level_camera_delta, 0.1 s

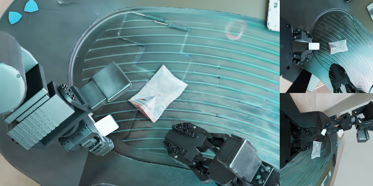R 50 794 120, -71 53 46, 54 0 84, 0. L -101 802 135, 20 98 8, 57 -5 -82, 32. Camera 838, -2 97 26, 100 2 0

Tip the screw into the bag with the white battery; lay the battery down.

R500500500 L451503484511496490489
